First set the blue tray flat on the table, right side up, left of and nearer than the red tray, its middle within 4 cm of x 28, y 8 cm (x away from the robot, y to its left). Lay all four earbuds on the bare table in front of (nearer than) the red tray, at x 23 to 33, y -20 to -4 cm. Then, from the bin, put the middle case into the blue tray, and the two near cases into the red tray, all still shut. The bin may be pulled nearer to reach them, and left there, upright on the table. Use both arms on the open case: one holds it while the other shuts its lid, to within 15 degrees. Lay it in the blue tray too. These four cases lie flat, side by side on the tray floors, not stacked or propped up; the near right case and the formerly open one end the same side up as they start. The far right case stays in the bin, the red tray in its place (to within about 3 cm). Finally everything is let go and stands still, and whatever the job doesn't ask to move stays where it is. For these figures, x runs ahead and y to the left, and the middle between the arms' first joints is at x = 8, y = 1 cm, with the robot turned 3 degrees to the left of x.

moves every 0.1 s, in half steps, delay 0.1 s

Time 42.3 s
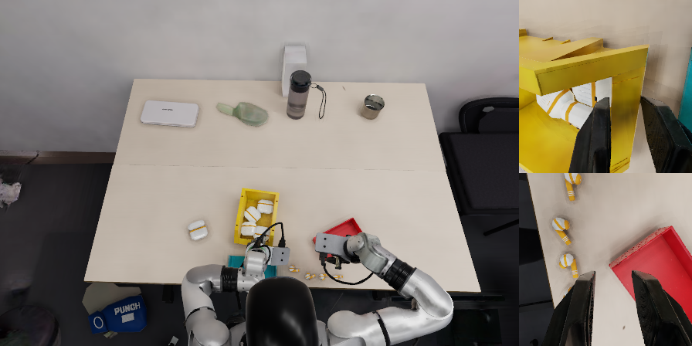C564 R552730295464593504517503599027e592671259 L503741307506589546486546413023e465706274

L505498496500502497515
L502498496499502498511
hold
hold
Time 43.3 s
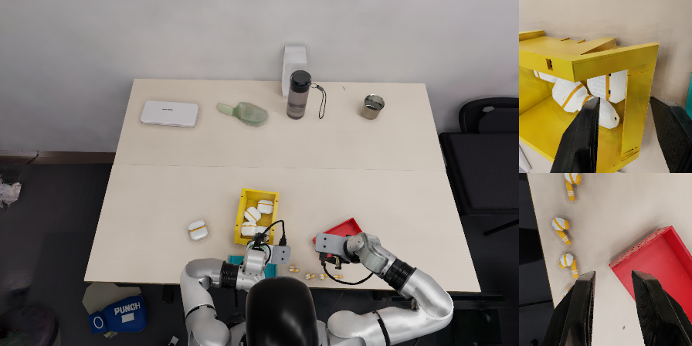C564 R551730295464593504517503599027e590672262 L503735308507588547486548413037e462699277

R434492525499506496500 L424440502476496498500
R409490536498510491500 L404456505468498494500
R393490538496512491500 L390466513466500491500
R404492542495518486500 L392458523470502490500
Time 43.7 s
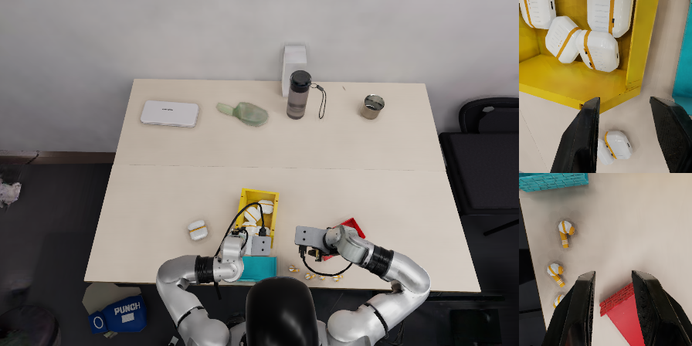C564 R533728302465594505517501599027e581678276 L484727308506595530490530405037e449690273

R402492546495518486500 L390456527472500489500e445446454
R402490549495518486500 L386462525469500488500e460438467
R404490552496518488500 L388470521468500487500
R408492554498518487500 L390478520468498487500
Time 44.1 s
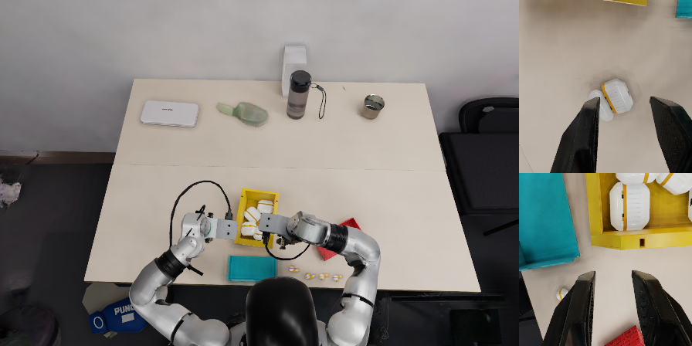C564 R512726309471596503523503597027e559681289 L464721312509599511491512401037e441683266

R430500547500516490508 L411492514476496491500
R450506537502512493508 L434512505480496493500
R470512527502508496518e456478498 L466518498486498495500
R476510521503504498515e465478496 L483506500496498498500
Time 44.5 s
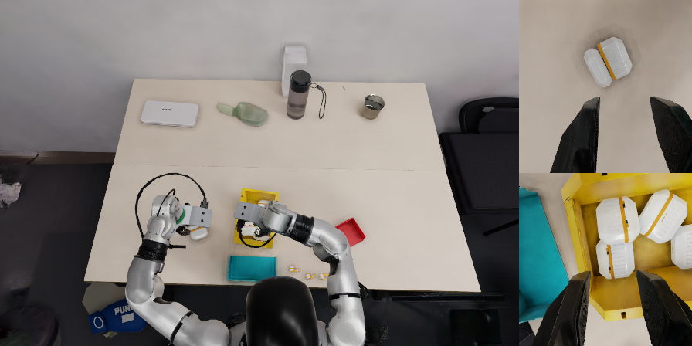C564 R501727315477597506530501595041e543678292 L451721314512599499492500400037e441678267

R484508509500502500508 L496500501
R492504503 L498496501
R497496502 L497496502
R496494501 L497496502
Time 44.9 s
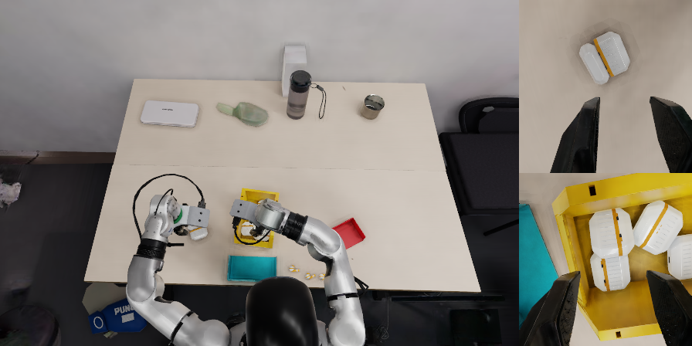C564 R499728316477597506531502595048e540676291 L451722314512599498491500400037e441677268

R496494501 L497496502
R496494501 L500496503
R497496500 L498498501
hold
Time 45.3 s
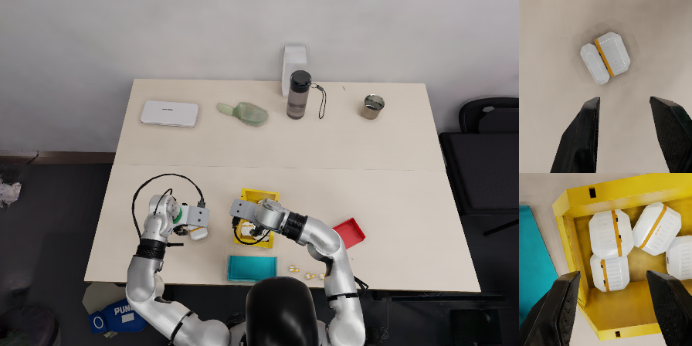C564 R499728317477597506531501595048e540676291 L451721314513599499492500400037e441677268

hold
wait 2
R497498502499492496500
R494500505498484494500
R491514512498476491505
